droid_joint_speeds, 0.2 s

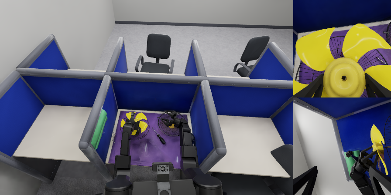R joints -34 2 -5 -63 -108 -20 69, 584 -89 259, 40 89 22, -20 32 -93, 85. L joints 28 -4 -4 85 10 -10 -67, 576 156 183, 69 -19 -69, -27 -96 0, 65. Camera -106 77 1304, 65 -3 -76, -4 -100 0

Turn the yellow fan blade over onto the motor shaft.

[0.00, 0.00, 0.00, 0.00, 0.00, 0.00, 0.00, 0.14, -0.01, 0.00, 0.00, -0.03, -0.01, 0.00, 0.03, 0.76]
